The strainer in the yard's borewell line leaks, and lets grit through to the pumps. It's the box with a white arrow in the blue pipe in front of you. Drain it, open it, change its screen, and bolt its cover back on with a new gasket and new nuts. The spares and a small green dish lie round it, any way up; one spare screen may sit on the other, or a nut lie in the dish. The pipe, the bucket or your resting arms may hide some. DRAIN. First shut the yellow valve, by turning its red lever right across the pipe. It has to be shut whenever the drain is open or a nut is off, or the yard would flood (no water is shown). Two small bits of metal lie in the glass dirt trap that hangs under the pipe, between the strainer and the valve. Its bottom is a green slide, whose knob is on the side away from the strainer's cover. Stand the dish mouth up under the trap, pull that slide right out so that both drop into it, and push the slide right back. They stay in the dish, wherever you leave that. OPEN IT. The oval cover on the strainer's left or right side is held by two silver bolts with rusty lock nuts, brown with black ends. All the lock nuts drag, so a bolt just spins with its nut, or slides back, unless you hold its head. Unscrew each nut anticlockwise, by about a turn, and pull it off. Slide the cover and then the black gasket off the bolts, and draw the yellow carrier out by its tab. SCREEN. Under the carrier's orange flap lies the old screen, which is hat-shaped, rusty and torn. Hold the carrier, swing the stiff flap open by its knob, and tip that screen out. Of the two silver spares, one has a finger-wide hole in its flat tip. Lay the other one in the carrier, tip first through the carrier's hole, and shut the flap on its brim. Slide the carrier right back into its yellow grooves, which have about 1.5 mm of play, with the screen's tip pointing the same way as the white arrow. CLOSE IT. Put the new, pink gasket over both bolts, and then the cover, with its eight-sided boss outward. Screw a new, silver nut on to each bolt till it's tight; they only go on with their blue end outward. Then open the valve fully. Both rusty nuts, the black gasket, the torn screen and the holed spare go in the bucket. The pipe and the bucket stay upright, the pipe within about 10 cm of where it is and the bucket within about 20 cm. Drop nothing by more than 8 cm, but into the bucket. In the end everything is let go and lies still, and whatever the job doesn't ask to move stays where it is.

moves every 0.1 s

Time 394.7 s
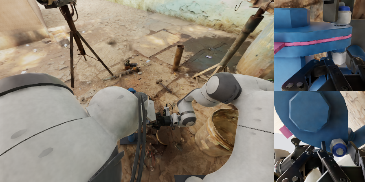C550 R518688333400498498499584446046e593572310 L502690332497600507503507400029e473539259

R500501496571499500500 L507500501
R500503495572499499500 L507500501
R500503494573498499500 L507500501
R500504494573498498500 L507500501
R499504493573498498500 L507500501
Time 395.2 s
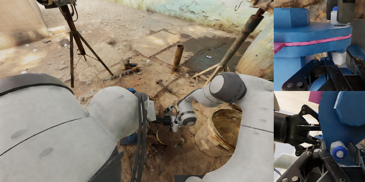C550 R518687333400498499497593536046e596572309 L502690332497600507503507400029e473539259

R499505493573498498500 L507500501
R499505493573498499500 L507500501
R500505493573498499500 L507500501
R500505494573498499500 L507500501
R500506494573498499500 L507500501
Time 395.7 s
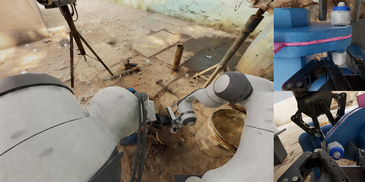C550 R518687333400498499498534594046e599572308 L502690332497600507503507400029e473539259

R499506494573498499500 L507500501
R499507494573499499500 L507500501
R499507493573499499500 L507500501
R499508494572499500500 L507500501
R499508495572498500500 L507500501
